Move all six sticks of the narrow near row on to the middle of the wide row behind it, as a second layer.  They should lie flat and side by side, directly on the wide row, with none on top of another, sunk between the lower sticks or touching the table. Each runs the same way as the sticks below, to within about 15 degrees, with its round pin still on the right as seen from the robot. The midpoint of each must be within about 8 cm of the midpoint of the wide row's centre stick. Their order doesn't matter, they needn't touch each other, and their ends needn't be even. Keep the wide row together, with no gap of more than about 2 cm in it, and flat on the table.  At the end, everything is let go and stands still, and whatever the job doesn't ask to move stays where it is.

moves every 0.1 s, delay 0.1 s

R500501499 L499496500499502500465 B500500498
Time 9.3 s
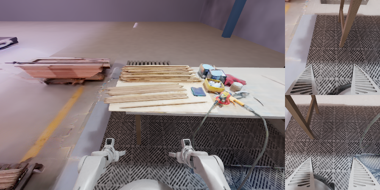C539 R564714344501587549600499500119e553607227 L453712346501586551600500499118e438607228 E500539

R500502497 L497492500498503500465
R500504493499500500500 L493480501496507500481
R500505490 L492472502495510500505
R500508486498500500500 L487464504494513501500
R500509483497500500500 L486462504494514502500
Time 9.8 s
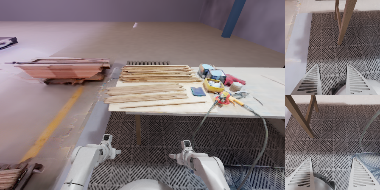C539 R564716341501588547600499500119e553607226 L451704346506589544599499488082e430605232 E500539

R500511479497500500500 L482459505494514503500
R500514473496500500500 L483460504493514503500
R500516468495500500500 L481459504493514504500
R500516466495500500500 L473455502492515506500e412412562
R500517463494500500500 L463446500490518508500e420399567
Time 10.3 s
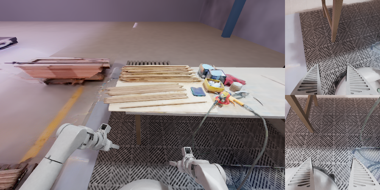C539 R564721330501591542600499500119e553606221 L450690347515593535595497468082e408593248 E500539

R500517462494500500500 L456439501489519509500e431390568
R500516460494500500500 L448435504490518510500e447387564
R500516459494500500500 L444434511493515511500e464394552
R500515460494500500500 L450438523498512510500e482414537
R500514461495500500500 L471445522498512506500
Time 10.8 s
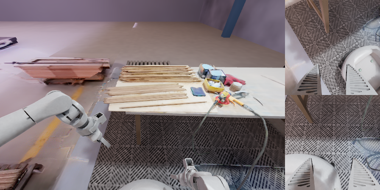C539 R564729313501594534600499500119e553604215 L439670342513598513581497442082e387555272 E500539

R500512464495500500500 L479446522499513505500
R500510468496500500500 L481446521499513505500
R500508474496500500500 L484446519499513505500
R500507477497500500500 L485445520500513505500
R500505482 L488449519500512505500
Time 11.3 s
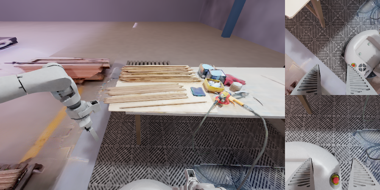C539 R564734298501596527600499500119e553602209 L429650344505600502565498424082e388530284 E500539

R500504484498500500500 L490456513499511505500
R500503491 L494468510500509503500
R500502494 L498477510501506502500
R500501496 L500489505e503487502
R500500498 L501495503e502491501
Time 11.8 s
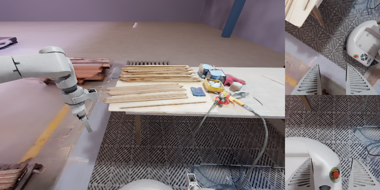C539 R564735292501597525600499500119e553602207 L425636347499600499554500416082e389518287 E500539

L501496505
L500498503
hold
B505499496
B510499491
B515498487
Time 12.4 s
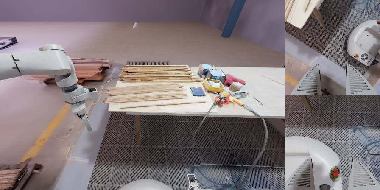C539 R564735292501597524600499500119e553601207 L425634348499600500553501415082e390516288 E500539

B519497485
B521496484
B522496484
B522495484
B522495484
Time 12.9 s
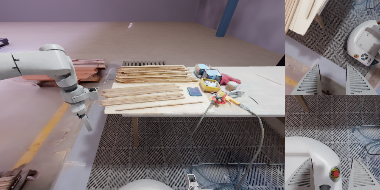C539 R564735292501597525600499500119e553601206 L425634348499600500553500415082e390516287 E500539

B522495484
B522495484
B522495484
B522495484
B522494484
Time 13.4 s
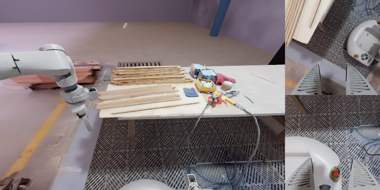C539 R564735292501597525600499500119e553601206 L425635348499600500553500415082e390516287 E500539

B522494484
B522494484
B522495484
B522495485
B522495485
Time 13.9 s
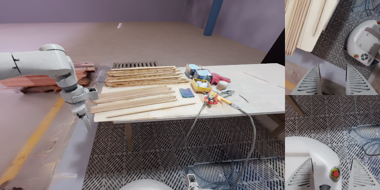C539 R564735292501597525600499500119e553601206 L425635348499600500553500415082e390516287 E500539

B522495484
B522495484
B522495484
B522495484
B522495484
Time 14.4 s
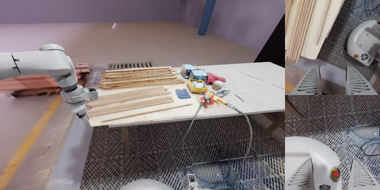C539 R564735292501597525600499500119e553601206 L425635348499600500553500415082e390516287 E500539

B522495484
B522495484
B522495484
B522495484
B522495484
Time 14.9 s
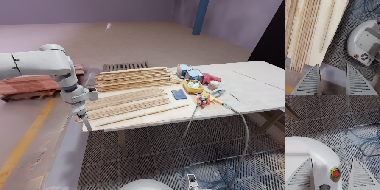C539 R564735292501597525600499500119e553601206 L425635348499600500553500415082e390516287 E500539

B522495484
B523495484
B523495484
B523495484
B523495485
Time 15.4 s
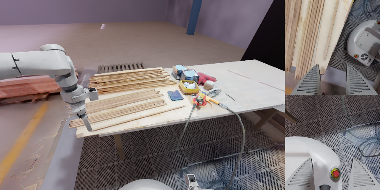C539 R564735292501597525600499500119e553601206 L425635348499600500553500415082e390516287 E500539

B522495484
B522495484
B522495484
B522495484
B522495484
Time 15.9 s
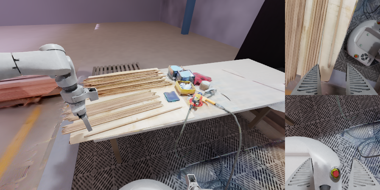C539 R564735292501597525600499500119e553601206 L425635348499600500553500415082e390516287 E500539

B522495484
B523495484
B523495484
B523496484
B523496484
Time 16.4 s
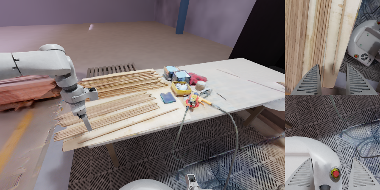C539 R564735292501597525600499500119e553601206 L425635348499600500553500415082e390516287 E500539

B522496484
B522495485
B522495484
B522495484
B523495484
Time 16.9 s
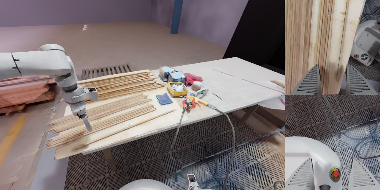C539 R564735292501597525600499500119e553601206 L425635348499600500553500415082e390516287 E500539

B523496484
B523496484
B523496484
B522495484
B522495484
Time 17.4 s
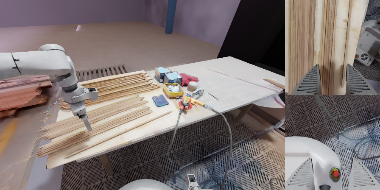C539 R564735292501597525600499500119e553601206 L425635348499600500553500415082e390516287 E500539

B522495485
B522496484
B523496484
B523496484
B523496484
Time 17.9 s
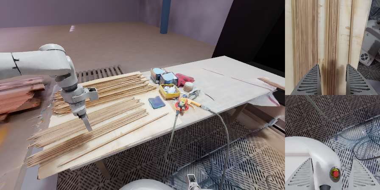C539 R564735292501597525600499500119e553601206 L425635348499600500553500415082e390516287 E500539

B518496489
B513497493
B508498497
hold
hold
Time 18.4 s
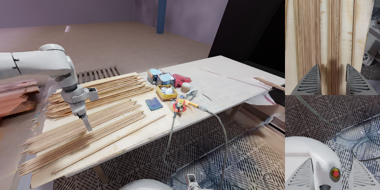C539 R564735292501597525600499500119e553601206 L425635348499600500553500415083e390516287 E500539

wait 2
L501509499
L501517499
L502535496500501499500
L503548494
L502543491
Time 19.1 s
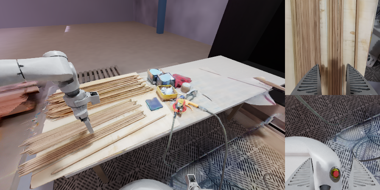C539 R564735292501597525600499500119e553601206 L425643349499600501552502415083e390520288 E500539

L501531492
L501515497e504502505
L501506498e503498504
L501497505
L501498504
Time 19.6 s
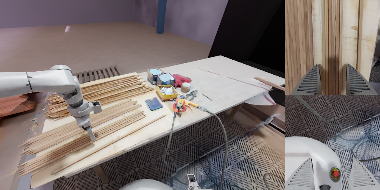C539 R564735292501597525600499500119e553601206 L426654346499600500552500415083e391525290 E500539

hold
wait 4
L499507500500501500500
L499514499
L498517498
L498517497
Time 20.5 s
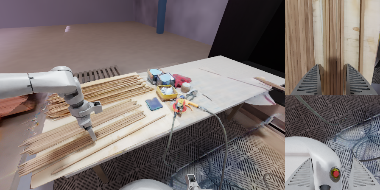C539 R564735292501597525600499500119e553601206 L426656347500600501552501414083e391525290 E500539

L499512498
L499508498
L500504498499500501491e503497504
L499502498499500501491e503496504
L500498502500500500483
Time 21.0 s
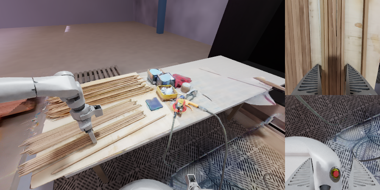C539 R564735292501597525600499500119e553601206 L425661346499600500552500414077e392527292 E500539

L500499501501500500483
L500501498500500500483
L499501499500500500483
L499501499500500500491
L500500499500500500483
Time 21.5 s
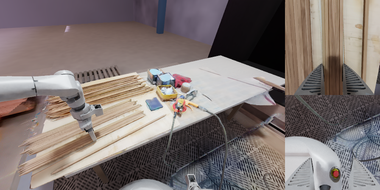C539 R564735292501597525600499500119e553601206 L426660347499600500552501414058e393526292 E500539

L500500499500500500491
L500500499500500500491
L500500499500500500491
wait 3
L500496499
L500492499
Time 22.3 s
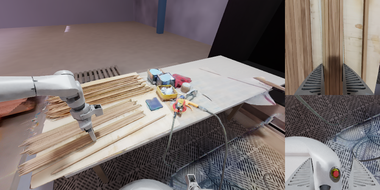C539 R564735292501597525600499500119e553601206 L425660347499600501552501414058e392526292 E500539

L499486502
L499481503
L493481515
L488483525
L482487539e514488516
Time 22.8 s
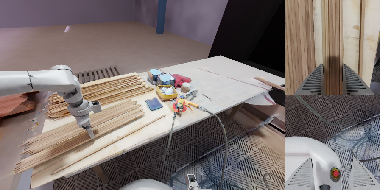C539 R564735292501597525600499500119e553601206 L424654348499600499552500415057e393523292 E500539

L480491547e519490522
L478493554502500500490
L480497551
L484503537
L489506527500500500490
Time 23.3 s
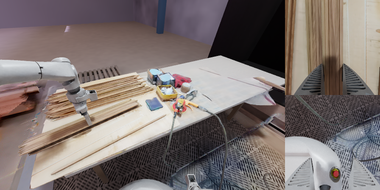C539 R564735292501597525600499500119e553601206 L413652369500600500553500415057e401521301 E500539

L494507515
L496506508
L499503503
hold
hold
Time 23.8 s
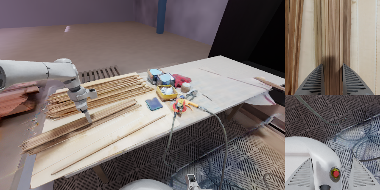C539 R564735292501597525600499500119e553601206 L411655375500600500553500415057e406523305 E500539

hold
hold
hold
L500503501
L500507501
L500508500
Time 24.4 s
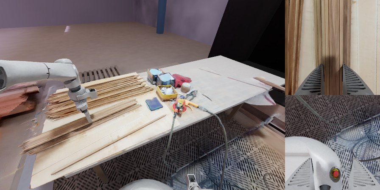C539 R564735292501597525600499500119e553601206 L411655375500600500553500415057e406524306 E500539

L500506500
L500503501
hold
hold
hold
